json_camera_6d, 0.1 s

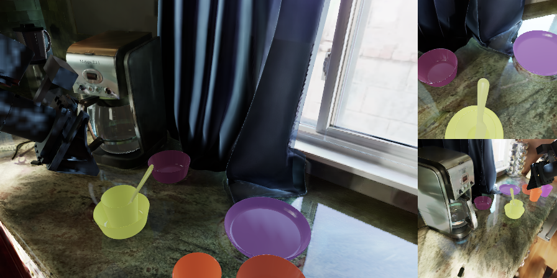R -214 46 500, 66 32 68, 56 40 -73, 47. Camera 474, 0 -88 -47
{"arm": {"position": [-0.214, 0.046, 0.500], "rotation": [0.509, -0.857, -0.084, 0.556, 0.402, -0.728], "gripper": 0.047}}

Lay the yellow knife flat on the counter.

{"arm": {"position": [-0.206, 0.065, 0.529], "rotation": [0.544, -0.830, -0.127, 0.458, 0.420, -0.784], "gripper": 0.046}}
